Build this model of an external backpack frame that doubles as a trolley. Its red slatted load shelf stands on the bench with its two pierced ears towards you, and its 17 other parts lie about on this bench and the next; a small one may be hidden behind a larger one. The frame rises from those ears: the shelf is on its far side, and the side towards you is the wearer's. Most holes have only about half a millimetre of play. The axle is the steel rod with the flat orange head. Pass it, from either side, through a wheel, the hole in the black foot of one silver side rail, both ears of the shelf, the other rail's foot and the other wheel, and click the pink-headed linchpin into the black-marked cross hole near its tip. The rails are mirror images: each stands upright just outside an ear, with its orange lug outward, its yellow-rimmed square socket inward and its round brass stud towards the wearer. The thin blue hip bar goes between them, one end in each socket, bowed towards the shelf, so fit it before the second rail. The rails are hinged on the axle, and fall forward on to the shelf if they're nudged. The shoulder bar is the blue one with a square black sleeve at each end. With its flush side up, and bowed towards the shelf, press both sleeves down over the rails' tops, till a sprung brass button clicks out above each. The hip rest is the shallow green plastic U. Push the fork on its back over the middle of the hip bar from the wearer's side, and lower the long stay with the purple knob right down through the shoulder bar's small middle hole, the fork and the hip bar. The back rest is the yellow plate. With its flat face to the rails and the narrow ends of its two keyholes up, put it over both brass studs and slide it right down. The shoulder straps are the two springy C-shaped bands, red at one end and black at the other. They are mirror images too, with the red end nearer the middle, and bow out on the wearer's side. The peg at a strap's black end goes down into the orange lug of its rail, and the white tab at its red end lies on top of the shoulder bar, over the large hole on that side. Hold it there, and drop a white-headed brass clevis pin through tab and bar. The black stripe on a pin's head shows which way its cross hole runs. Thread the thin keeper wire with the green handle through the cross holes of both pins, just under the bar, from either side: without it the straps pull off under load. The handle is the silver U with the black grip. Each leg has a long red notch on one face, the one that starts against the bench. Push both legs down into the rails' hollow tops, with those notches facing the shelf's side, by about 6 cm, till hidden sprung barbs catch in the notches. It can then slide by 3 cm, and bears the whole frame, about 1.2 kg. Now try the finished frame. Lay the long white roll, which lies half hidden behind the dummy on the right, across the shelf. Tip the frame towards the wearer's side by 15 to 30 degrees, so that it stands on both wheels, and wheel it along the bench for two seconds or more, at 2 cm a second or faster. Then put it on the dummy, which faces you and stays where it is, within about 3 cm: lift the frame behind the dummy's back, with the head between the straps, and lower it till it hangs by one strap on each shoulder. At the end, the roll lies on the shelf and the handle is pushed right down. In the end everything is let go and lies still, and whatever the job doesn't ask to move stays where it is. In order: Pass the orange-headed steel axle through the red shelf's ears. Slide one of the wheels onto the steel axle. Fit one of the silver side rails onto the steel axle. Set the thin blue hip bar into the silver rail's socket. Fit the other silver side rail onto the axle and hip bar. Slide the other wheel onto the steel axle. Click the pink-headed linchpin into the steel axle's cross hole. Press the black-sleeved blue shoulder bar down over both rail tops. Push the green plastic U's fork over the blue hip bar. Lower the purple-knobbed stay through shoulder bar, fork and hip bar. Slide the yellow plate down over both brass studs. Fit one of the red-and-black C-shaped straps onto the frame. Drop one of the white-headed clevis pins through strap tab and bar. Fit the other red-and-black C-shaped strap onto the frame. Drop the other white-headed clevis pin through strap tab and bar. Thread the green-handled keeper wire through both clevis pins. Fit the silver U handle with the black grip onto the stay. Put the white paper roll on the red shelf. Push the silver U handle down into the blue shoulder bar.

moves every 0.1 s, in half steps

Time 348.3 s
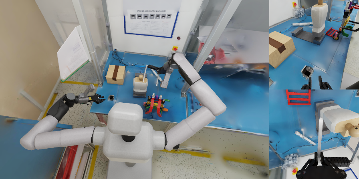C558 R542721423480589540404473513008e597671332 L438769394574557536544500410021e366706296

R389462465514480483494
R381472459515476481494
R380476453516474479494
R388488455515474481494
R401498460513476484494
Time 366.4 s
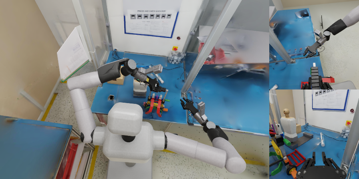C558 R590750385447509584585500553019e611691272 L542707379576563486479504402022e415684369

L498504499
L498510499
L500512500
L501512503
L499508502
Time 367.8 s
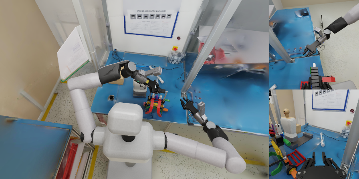C558 R590750385447509584585500553019e611691272 L542712379576563486479504402022e414686369

L500532500
L500530500
L500530500
L499528502
L497526501
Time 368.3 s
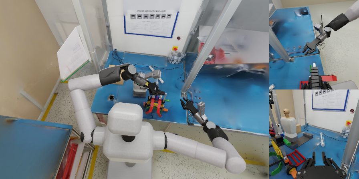C558 R590750385447509584585500553019e611691272 L542719379577563486478504402022e413689370

L497524501
L499514502
L499512502
L499514502
L500518500
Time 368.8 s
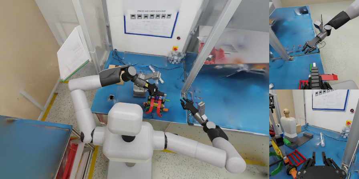C558 R590750385447509584585500553019e611691272 L542722379576563486479504402022e413691370

L499518502
L499512502
L499506502
hold
hold
R497506514
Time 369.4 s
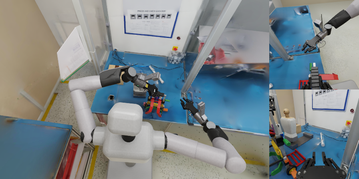C558 R590750386447509584585500553019e612692273 L542724379576563486479504402022e413692371

R493510526496498498500
R481522551490496497529
R479528573488496496529
R468534589487494495519
R466536600485494494500
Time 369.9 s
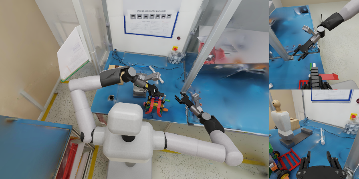C558 R585758402445521581583503555047e616700282 L542724379576563486479504402022e413692371

R462534604484494491500
R461532606484496491500
R458528607486498492500
R455528608485498490500
R454526607483498489500
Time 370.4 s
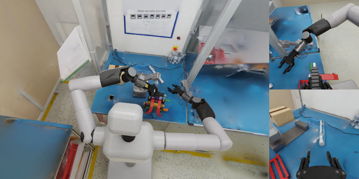C558 R575769427447540575583505556047e618716302 L542724379576563486479504402022e413692371

R453522609483500489500
R450522609484502487500
R448520608484502487500
R446520607483504486500
R445520607481506485500
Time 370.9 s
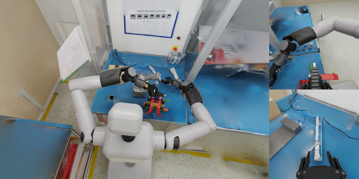C558 R564778453456559567585504552047e610726329 L542724379576563486479504402022e413692371

R444516595481506485500
R451510587484506484500
R466504563490504490500
R474502543495502493500
R491502520
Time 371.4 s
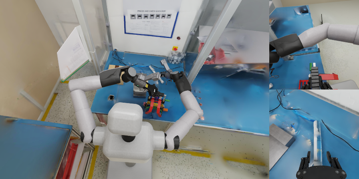C558 R556781468464570562587502549047e596726349 L542724379576563486479504402022e413692371

R494500506
hold
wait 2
R499510506
R497516514498500499500
R490524519
